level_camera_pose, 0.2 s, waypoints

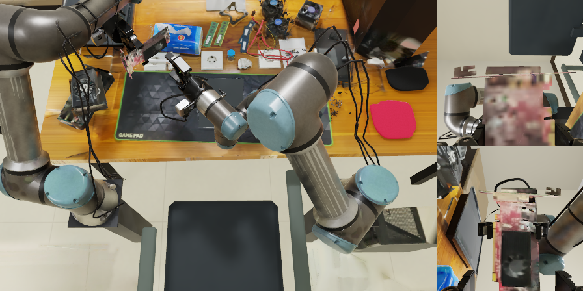R -162 877 645, -66 1 75, 0 -100 1, 88. L -246 877 676, 66 0 -75, 0 100 0, 76. Camera 1121, -1 92 38, 100 1 0
R460719411434501575500400501088 L438719419566500425500600500076

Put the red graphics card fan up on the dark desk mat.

R457719414434501575500400501066 L438719419566500425500600500036
